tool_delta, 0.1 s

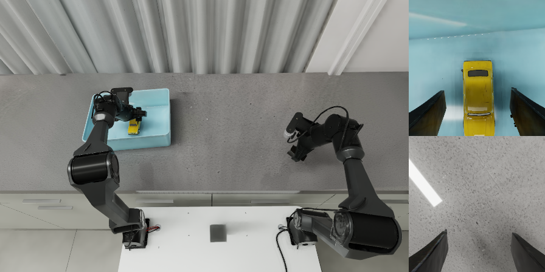R 306 680 402, -17 94 29, 62 -13 78, 67. L -311 712 569, 0 89 46, 100 0 0, 67. Camera 781, -2 83 55, 100 2 0

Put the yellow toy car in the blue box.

R500500500500500500501 L524500440499497498501
